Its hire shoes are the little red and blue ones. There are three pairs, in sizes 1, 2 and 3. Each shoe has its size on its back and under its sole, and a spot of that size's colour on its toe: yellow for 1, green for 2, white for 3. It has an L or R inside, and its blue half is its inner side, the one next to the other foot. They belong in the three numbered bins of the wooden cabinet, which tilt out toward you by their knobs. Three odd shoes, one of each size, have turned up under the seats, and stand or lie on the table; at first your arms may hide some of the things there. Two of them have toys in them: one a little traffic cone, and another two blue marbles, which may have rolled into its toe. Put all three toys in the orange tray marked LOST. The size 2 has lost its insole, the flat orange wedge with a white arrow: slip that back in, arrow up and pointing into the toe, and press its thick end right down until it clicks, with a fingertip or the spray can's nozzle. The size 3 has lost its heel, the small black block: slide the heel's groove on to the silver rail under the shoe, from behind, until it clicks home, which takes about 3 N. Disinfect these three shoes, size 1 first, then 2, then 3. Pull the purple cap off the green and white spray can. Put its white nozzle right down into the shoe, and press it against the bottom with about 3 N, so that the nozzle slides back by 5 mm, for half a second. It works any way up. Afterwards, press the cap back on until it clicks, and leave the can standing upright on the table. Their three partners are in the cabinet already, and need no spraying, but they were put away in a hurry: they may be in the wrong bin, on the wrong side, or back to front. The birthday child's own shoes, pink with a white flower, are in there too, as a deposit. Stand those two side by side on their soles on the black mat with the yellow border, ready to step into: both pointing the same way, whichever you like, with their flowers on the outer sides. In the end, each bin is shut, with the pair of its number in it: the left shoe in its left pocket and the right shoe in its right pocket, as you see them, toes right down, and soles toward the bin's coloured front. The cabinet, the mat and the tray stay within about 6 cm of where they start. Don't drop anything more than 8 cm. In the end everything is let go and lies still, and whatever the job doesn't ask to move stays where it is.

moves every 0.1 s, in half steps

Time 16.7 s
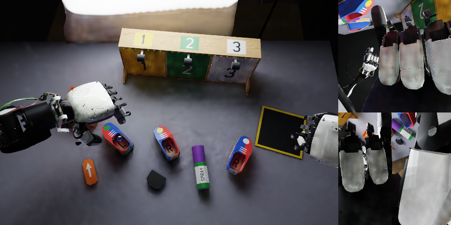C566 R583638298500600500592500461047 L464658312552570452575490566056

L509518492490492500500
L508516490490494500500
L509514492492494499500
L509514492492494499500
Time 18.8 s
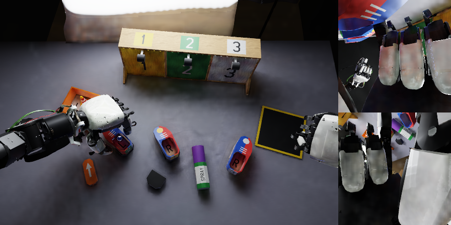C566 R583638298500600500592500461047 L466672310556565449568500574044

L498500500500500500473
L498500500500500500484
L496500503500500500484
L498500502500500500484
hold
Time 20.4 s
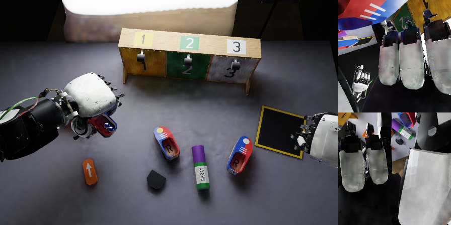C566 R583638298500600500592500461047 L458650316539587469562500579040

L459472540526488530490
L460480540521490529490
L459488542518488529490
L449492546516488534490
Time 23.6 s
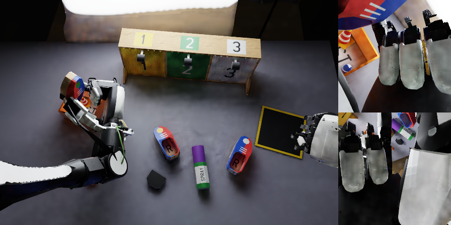C566 R583638298500600500592500461047 L439655337418549529542517589040

L498494500
L498494500
hold
hold
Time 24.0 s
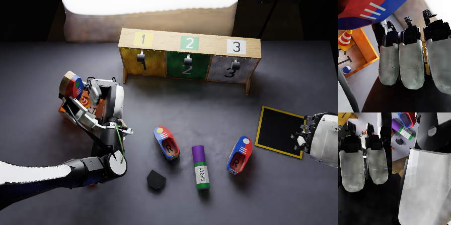C566 R583638298500600500592500461047 L439654337418548529542517589040

hold
hold
L502476500495502493490
L502450500491502483490
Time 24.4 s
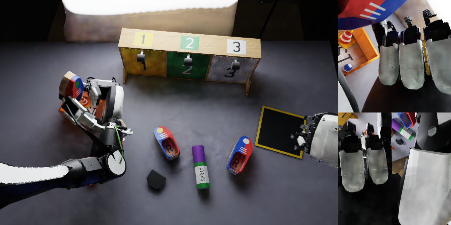C566 R583638298500600500592500461047 L439654336418550529542518589040

L507440495487504474490
L514448485482508469490
L524470475479510463490
L529482470477512464490
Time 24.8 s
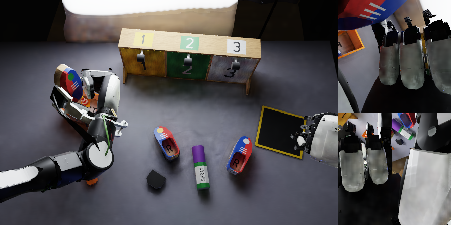C566 R583638298500600500592500461047 L442644334434571524550518584040

L533492470477512465490
L533496470479512465490
L531500470479510465490
L529502470477510465490
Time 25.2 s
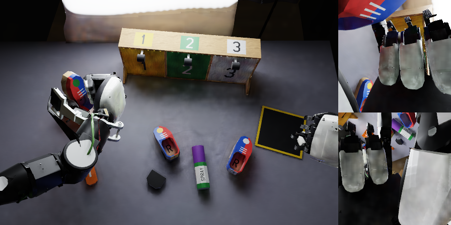C566 R583638298500600500592500461047 L448644328454587516560517578040

L530504472477510465490
L530506474479508465490
L528510475479508463490
L526512477477508465490
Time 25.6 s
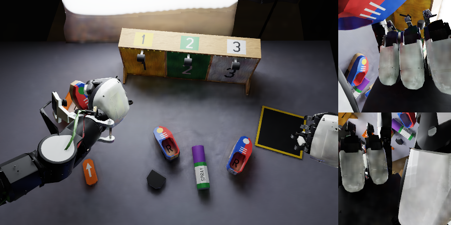C566 R583638298500600500592500461047 L454646322477597504568513572040

L522514476476510470490
L522518476476510468490
R471504495500494502500 L518516478479508471490
R441508490500486502500 L517514483482508477490
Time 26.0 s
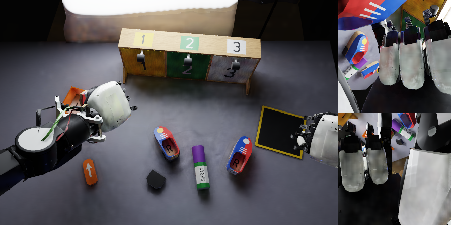C566 R582639298501600500592499462047 L459649318497599490574509566040

R420510486501480504500 L518514485482508481490
R435506489501486506500 L510510490488506488490
R437508489501486504500 L512512490488506488490
R433510488500482500500 L518516487483508483490
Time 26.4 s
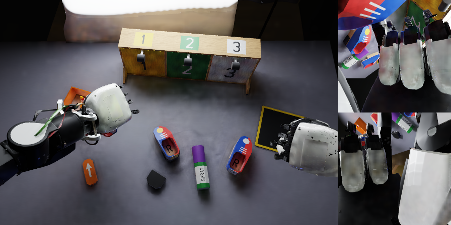C566 R571640296500600501596500471047 L461651315507598481578507562040

R429508489500482502500 L520518486480508481490
R416506487501478504500 L520518486480508481490
R416508485502478502500 L518520487478508482490
R421508488503480504500 L516520487478506482490
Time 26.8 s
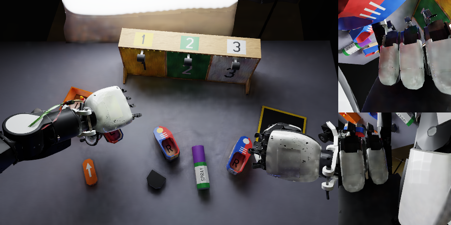C566 R558642294499600502599501483047 L464655312517593467581506558040

R418508484501480504500 L514520489480504481490
R418510484502480500500 L514522489478504480490
R420508486502480502500 L514522489478504482490
R416506483503478504500 L514524489478504482490
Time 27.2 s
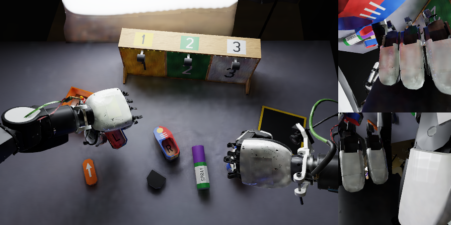C566 R546644292499600503600501493047 L466658310526586455583504555040

R418508483502478502500 L514526489476504480490
R422508484502480502500 L513526492478502482490
R418508486504480501500 L509530494478502482490
R421508488504482501500 L509532494478502480490
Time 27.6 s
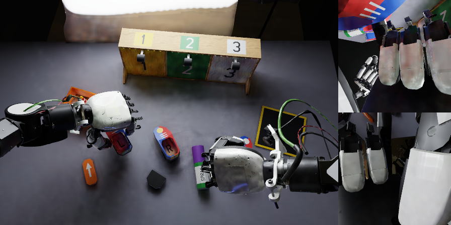C566 R534645290499600505600500505047 L469663308535574443584502554040

R423508488502482502500 L508532497478502482490
R449504489500488502500 L506518499488500488490
R459502489502490502500 L504514501497500494490
R462504493502492502500 L504510499
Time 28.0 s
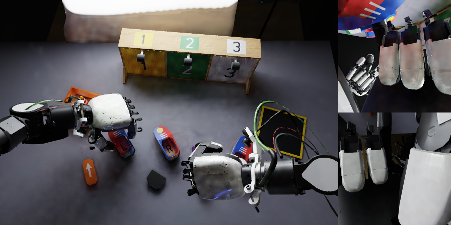C566 R523647288498600507599501514046 L469668308540566437585500553040

R464502494502492502500 L502512500
R466502492502492502500 L504508499
R473502495502494502500 L506508499
R477502496 L504506499
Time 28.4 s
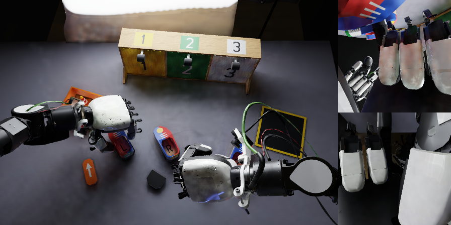C566 R517647287497600508598501518046 L469670308540566437585500553040

R481502495500496500500 L504506499498502498490
R481502497 L504504501
R481502497502496500500 L504504501
R483500497 L504502499
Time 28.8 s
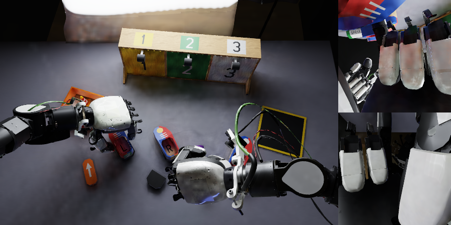C566 R515648287498600509598501520046 L469671308539566436585501552040

R489500498 L504500499499500496526
R494498499 L504500499499500496526
L504500499500500498519
L504500497498500498512
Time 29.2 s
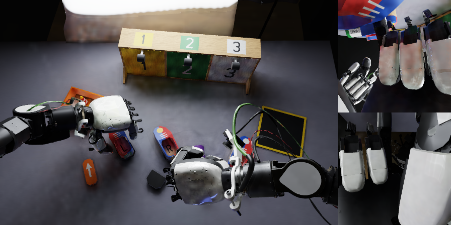C566 R514648287497600509598501520046 L469671308540566436585500552052

L504500497498500498508
L504500499500500498506
L502500500500500500505
L500500500500500500505
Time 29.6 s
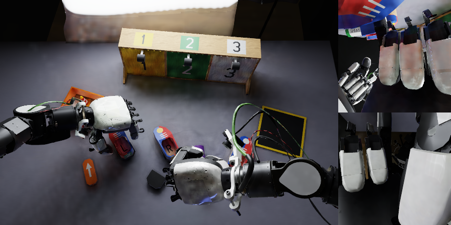C566 R514647287497600509598501520046 L470671308540565436585499552055

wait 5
R471504499498496502500 L500478500
R440508497498492502500 L498456502
R420510496499488504500 L497442505
R413510493499488504500 L489434508509504503500
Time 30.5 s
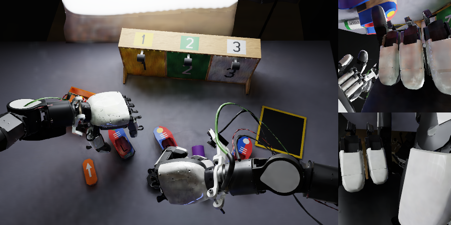C566 R504649287496600508597502524046 L469664307539565435586500552056

R415512493499488504500 L483430507514508508500
R415510493499488504500 L481426508516510507500
R415514493498490502500 L472430511518508509500
R415516493498492502500 L464436515518506511500
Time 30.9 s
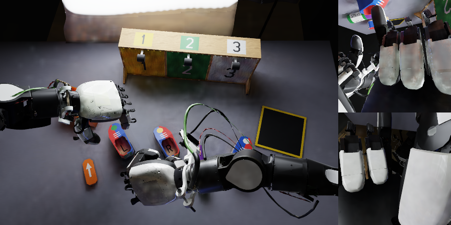C566 R490651286494600507595504530046 L465651309531573439588501547056

R415516493499492504500 L462438515520504511500
R417520491498492502500 L457440518522500510500
R421524490498494500500 L454444516522498510500
R427524491498494500500 L454450516520496509500
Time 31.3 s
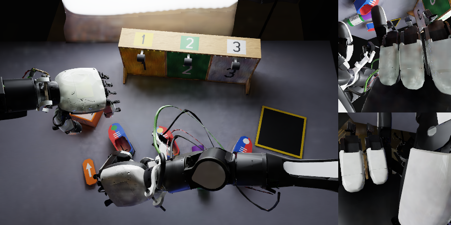C566 R476654286492599506594505533046 L456640312526582449588502547056

R447518489 L470466512513498506500
R475512494 L475476509511498504500
R491506497 L477478508511496504500
L479478508511496502500
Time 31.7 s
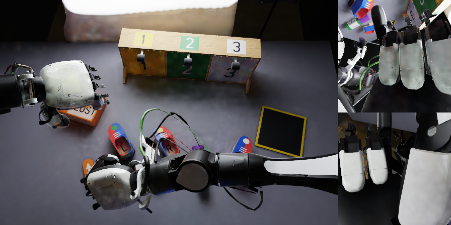C566 R470656285492599506594506535046 L451635314524587456587501549056

R502504502 L479480506509496503500
R504502501 L485484505507496503500
R504502501 L489488504507498503500
R502502502 L491490504506498501500
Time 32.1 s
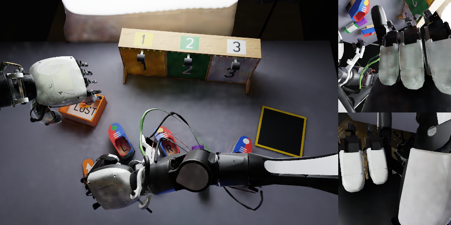C566 R470656285492599506594506535046 L448633316523589461586500551056

L490490502504498501500
L488488502504498501500
L492490503
L496494501
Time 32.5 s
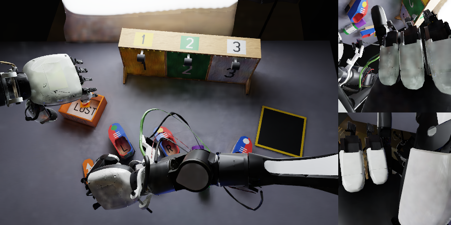C566 R470656285492600506594506535046 L446631316523590463585500552056

hold
hold
hold
R471510497502498500500
R442520496
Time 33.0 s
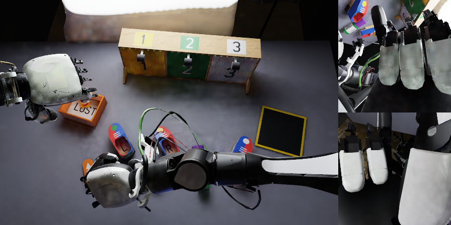C566 R469657286493599507594505534046 L446631316523590463585500552056

R423524490
R420532484
R422540486500498500500
R431544488502498498500
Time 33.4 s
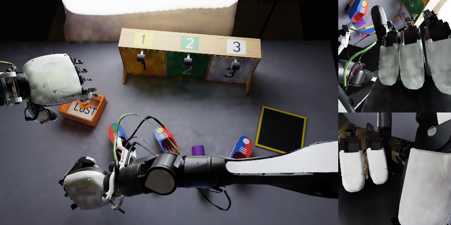C566 R456664285493599508594504535046 L446631316523590463585500552056

R453528488
R470530489500500498500
R481534495499500496500
R487538498501502496500
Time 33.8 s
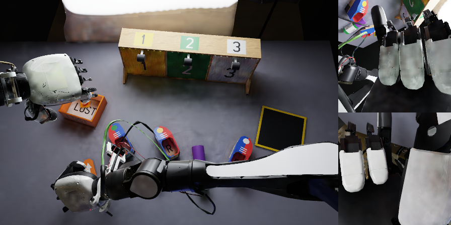C566 R451670285495600508594502534046 L446631316523590463585500552056

R487532496
R489518494
R493514495
R498514498500500498500
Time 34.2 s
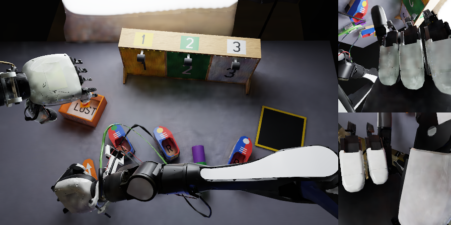C566 R449673284496600509594501534046 L446631316523590463585500552056

R498516498
R497516496
R497516496
R497512496
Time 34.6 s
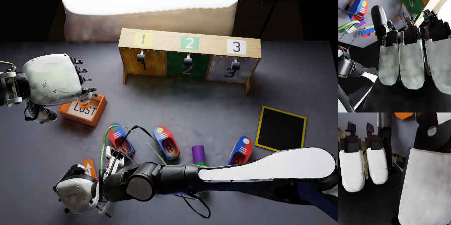C566 R449676284496600508594500534046 L446631316523590463585500552056

R498506498
R499506496
R499510496502500500464
R499512496500500500464
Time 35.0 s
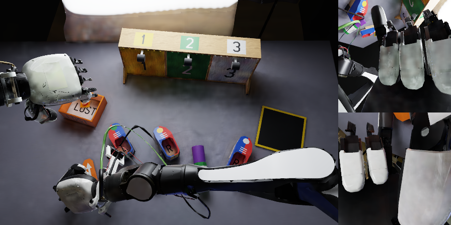C566 R449676285496599510594500534032 L446631316523590463585500552056

R499510494498500498475
R499508494498500498487
R501506494498500498487
R503506493498500498487
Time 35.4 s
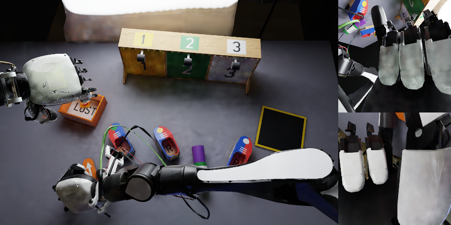C566 R449677285496599510594500534026 L446631316523590463585500552056

R503506493
R503506493
R503506493
R501506494
R501506494
